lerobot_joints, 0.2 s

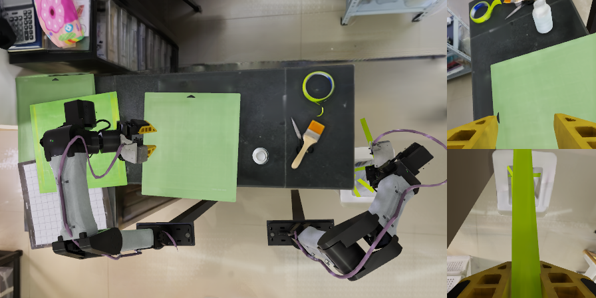R joints -52 107 56 -37 8 -57, 172 -486 -16, -8 -11 -99, 10 -99 10, 15. L joints 7 104 102 -93 46 119, 325 150 242, 2 -73 -69, -94 23 -27, 42. Camera 289 -211 1055, -1 20 -98, -6 -98 -20
{"right_j1.pos": -51.9, "right_j2.pos": 107.2, "right_j3.pos": 56.4, "right_j4.pos": -37.0, "right_j5.pos": 7.7, "right_j6.pos": -57.4, "right_grip.pos": 16, "left_j1.pos": 7.1, "left_j2.pos": 104.0, "left_j3.pos": 101.7, "left_j4.pos": -93.4, "left_j5.pos": 46.1, "left_j6.pos": 119.2, "left_grip.pos": 44}

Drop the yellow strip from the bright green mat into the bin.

{"right_j1.pos": -52.0, "right_j2.pos": 116.2, "right_j3.pos": 61.8, "right_j4.pos": -39.4, "right_j5.pos": 15.5, "right_j6.pos": -59.7, "right_grip.pos": 11, "left_j1.pos": 7.1, "left_j2.pos": 103.8, "left_j3.pos": 101.9, "left_j4.pos": -94.8, "left_j5.pos": 46.2, "left_j6.pos": 119.2, "left_grip.pos": 44}
